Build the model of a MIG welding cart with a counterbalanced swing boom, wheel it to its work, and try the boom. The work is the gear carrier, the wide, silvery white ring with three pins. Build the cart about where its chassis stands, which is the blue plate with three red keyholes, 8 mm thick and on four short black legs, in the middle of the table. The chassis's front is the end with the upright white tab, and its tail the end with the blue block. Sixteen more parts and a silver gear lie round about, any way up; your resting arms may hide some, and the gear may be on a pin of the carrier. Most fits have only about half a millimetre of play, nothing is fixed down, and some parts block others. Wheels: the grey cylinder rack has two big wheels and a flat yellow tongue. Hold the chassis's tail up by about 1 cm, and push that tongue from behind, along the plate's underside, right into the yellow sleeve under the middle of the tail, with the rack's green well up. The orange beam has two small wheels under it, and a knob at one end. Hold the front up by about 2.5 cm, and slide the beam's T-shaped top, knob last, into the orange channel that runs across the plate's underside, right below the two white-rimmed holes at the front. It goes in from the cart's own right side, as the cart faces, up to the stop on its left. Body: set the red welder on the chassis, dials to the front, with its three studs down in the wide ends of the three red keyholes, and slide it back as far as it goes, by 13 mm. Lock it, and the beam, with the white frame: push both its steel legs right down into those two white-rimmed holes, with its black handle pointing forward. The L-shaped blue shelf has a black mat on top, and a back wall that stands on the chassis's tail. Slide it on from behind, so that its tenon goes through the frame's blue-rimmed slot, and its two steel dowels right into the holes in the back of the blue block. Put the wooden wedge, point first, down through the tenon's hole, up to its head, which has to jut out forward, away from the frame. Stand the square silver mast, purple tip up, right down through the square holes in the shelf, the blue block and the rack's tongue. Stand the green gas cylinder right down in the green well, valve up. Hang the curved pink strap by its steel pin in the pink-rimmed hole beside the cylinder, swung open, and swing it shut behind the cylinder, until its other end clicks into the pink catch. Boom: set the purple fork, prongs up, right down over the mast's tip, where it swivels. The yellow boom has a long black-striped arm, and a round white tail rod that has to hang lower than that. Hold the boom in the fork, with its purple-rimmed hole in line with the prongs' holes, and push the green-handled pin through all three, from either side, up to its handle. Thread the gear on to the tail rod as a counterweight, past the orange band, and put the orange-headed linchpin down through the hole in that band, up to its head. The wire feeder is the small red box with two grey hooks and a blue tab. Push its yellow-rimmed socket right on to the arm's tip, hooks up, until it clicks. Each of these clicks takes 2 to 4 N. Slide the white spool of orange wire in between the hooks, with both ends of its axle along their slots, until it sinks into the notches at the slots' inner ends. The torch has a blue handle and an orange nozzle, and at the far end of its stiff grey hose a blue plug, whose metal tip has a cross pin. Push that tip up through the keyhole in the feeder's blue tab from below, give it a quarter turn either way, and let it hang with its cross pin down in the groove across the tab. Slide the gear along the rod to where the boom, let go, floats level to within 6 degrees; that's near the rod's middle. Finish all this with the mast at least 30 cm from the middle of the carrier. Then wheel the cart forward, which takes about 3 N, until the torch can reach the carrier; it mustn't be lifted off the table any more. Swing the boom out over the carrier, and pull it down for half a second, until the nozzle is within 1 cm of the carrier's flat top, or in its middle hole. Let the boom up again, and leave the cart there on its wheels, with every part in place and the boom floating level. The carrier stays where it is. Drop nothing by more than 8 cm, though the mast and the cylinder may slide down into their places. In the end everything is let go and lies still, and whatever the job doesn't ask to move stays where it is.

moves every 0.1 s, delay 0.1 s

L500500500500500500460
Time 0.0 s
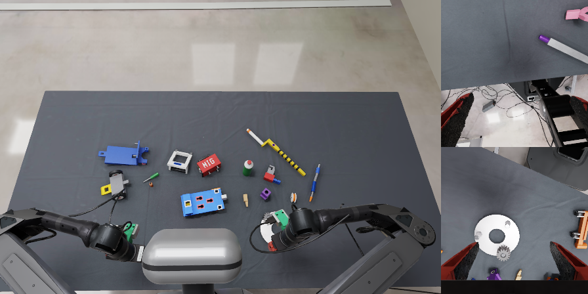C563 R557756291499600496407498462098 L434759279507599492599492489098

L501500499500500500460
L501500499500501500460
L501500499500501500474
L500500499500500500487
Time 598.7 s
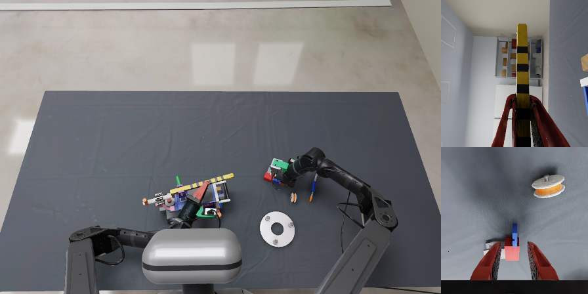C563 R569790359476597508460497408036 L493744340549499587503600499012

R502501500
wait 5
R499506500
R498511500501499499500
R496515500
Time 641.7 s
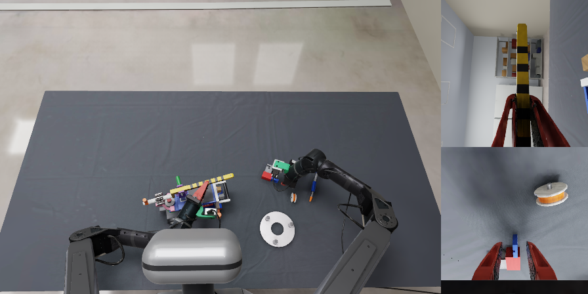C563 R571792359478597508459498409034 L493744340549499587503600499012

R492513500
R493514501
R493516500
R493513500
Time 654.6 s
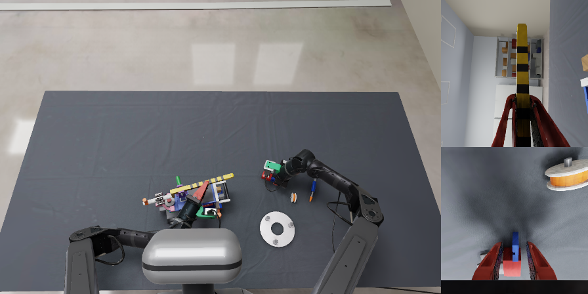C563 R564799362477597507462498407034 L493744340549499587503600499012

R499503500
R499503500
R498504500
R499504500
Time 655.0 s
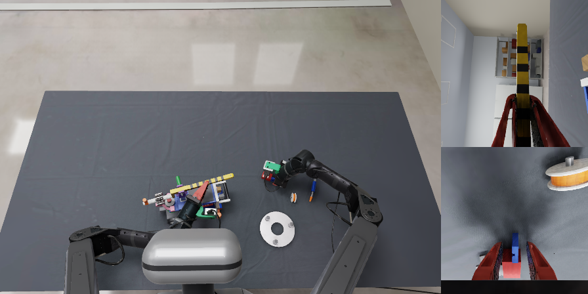C563 R564800362477597507462498407034 L493744340549499587503600499012

R499503500
R499502500
hold
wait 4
R500500500500499500467
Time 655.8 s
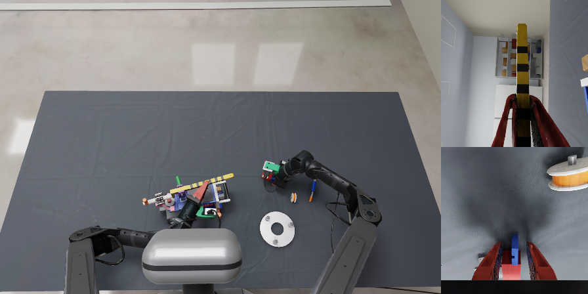C563 R564801362477597508463498407034 L493744340549499587503600499012

R500500500500499500467
R500500500499500500480
R500500500499500500493
R500500500500500500493
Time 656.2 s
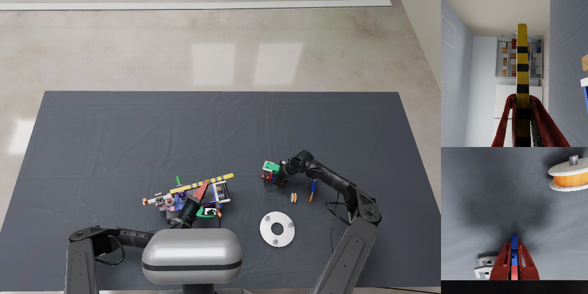C563 R564801362477597507463498407008 L493744340549499587503600499012

R499500500500500500493
R500495500
R500491500
R500481499
R500472501
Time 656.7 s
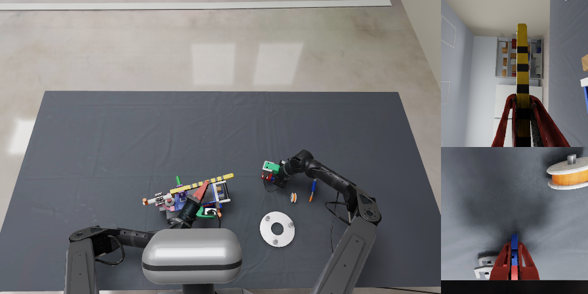C563 R563800362477597507464498407008 L493744340549499587503600499012

R502466502
R503464501
R502477500
R502490501
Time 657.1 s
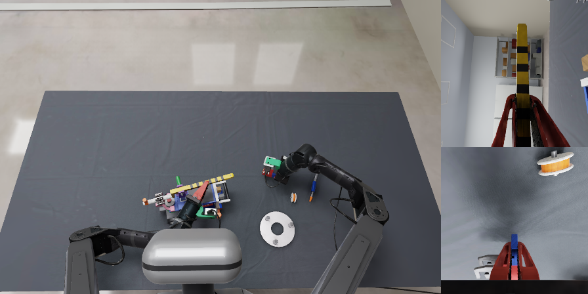C563 R563788363477597507464498407008 L493744340549499587503600499012

R501498499
R501499498
R501499499
R501499498
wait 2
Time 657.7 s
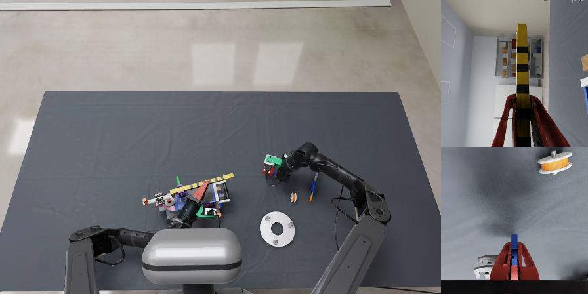C563 R563787363477597508464499407008 L493744340549499587503600499012

hold
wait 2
R497497500505499500493
R494493500509497500493
R492489499514495499493
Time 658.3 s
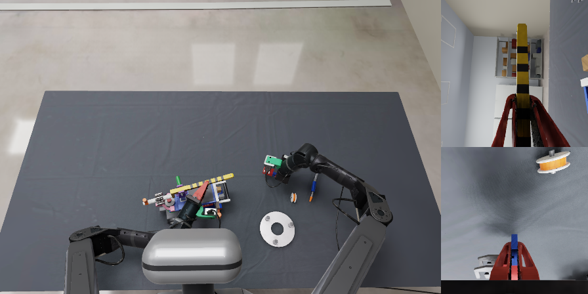C563 R563786362477597509464500407008 L493744340549499587503600499012

R492486498517494499493
R490484497518493499493
R490484497519494499493
R489484497519494499493
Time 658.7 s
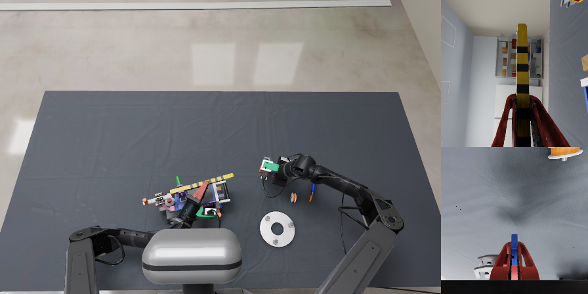C563 R558780362477592531472524407008 L493744340549499587503600499012

R489485496518493499493
R489485496518493499493
R489485496519493499493
R488485495519493499493
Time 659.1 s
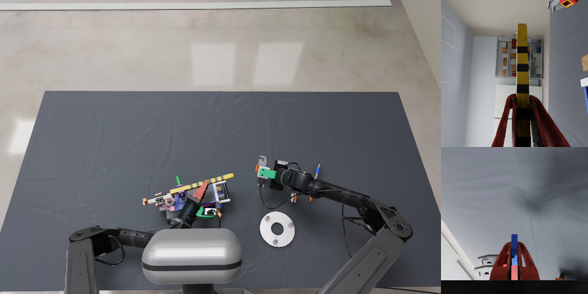C563 R554773361475581552480549415008 L493744340549499587503600499012

R488486495518493499493
R488485495518493499493
R488485495518493500493
R487485495518493500493
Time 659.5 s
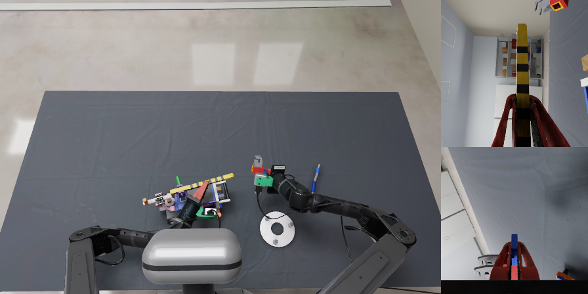C563 R549767360470565569489570429008 L493744340549499587503600499012

R488486495518494499493
R487486495518494499493
R487486495518493499493
R487486495518493499493
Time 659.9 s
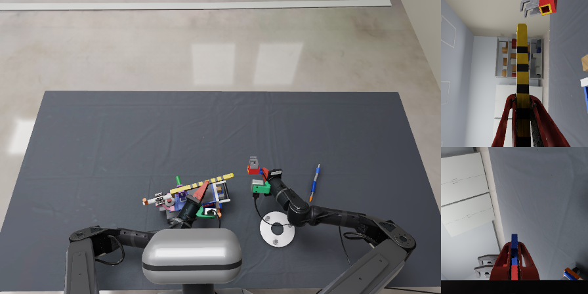C563 R544760359464545581495586450008 L493744340549499587503600499012

R487486495518494499493
R487486494518493499493
R485486494518493499493
R486486495518493499493
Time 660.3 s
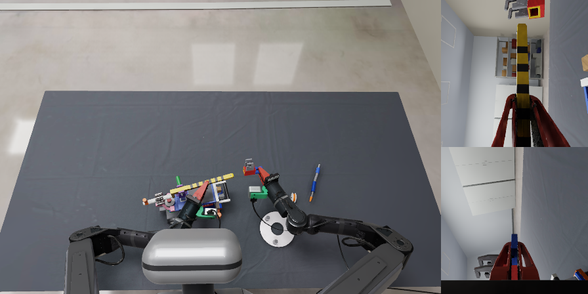C563 R540754357458526587499596471008 L493744340549499587503600499012

R486486495517494499493
R489490497514495499493
R490493498512495499493
R495497500506498499493
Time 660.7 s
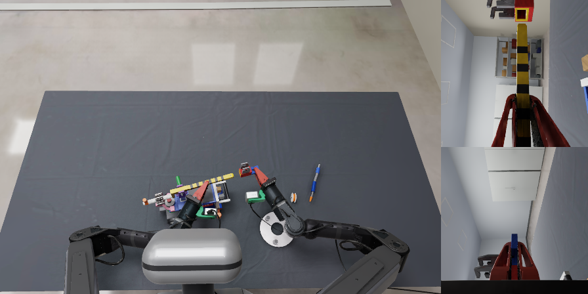C563 R535747355450504586502600496008 L493744340549499587503600499012

R497501500
R498500500
R498500500
hold
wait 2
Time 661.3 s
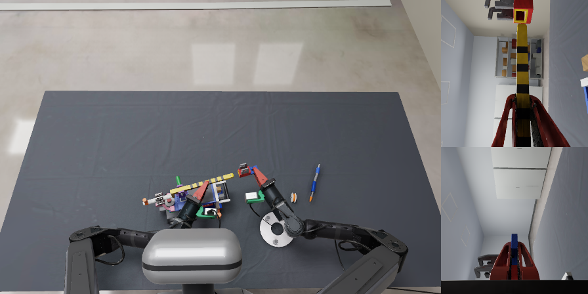C563 R534747355449502586502600499008 L493744340549499587503600499012

hold
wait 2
R498500500
R497500499
R496501499
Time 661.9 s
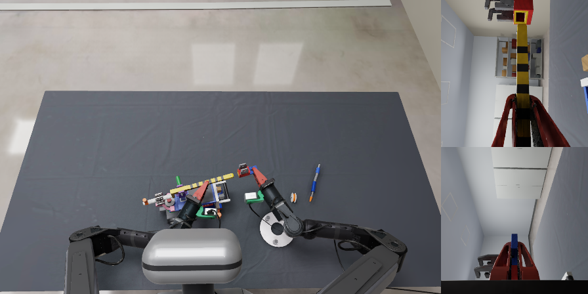C563 R533747355449502586502600499008 L493744340549499587503600499012

R497501499
R497500498
R497500498
R496500498
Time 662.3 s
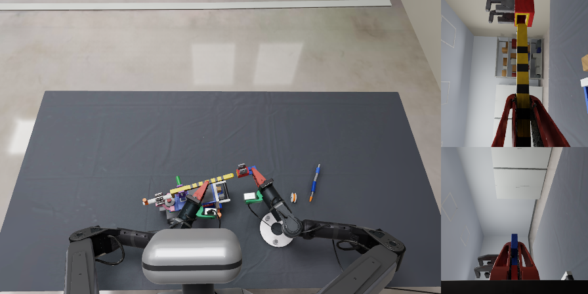C563 R533747355449502586503600499008 L493744340549499587503600499012

R496500498
R496499498500499500493
R497499498
R497499498
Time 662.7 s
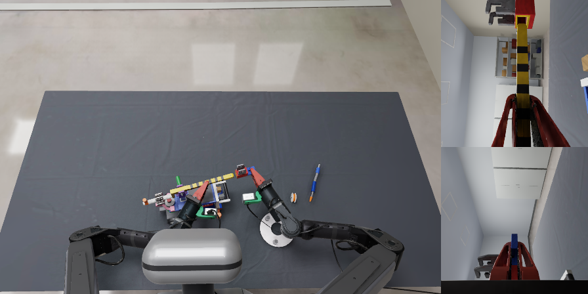C563 R532747354449502586503600499008 L493744340549499587503600499012

R497499498
R496500498
R496500498
R496500498
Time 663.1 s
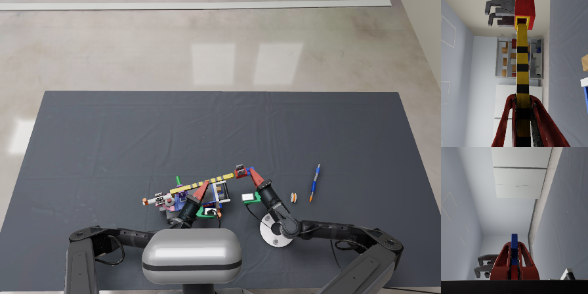C563 R531747354449502586503600500008 L493744340549499587503600499012

R497499498
R498499499
hold
hold
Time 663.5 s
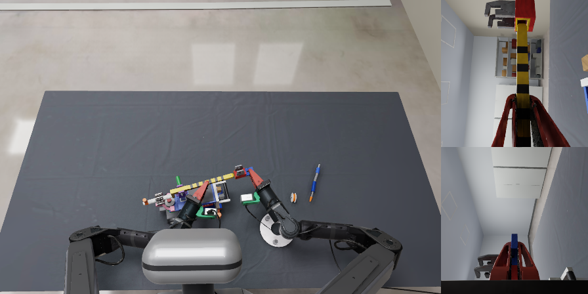C563 R530747354449502586503600499008 L493744340549499587503600499012

hold
R499499498
R498499498
hold
R499500499
R499500498
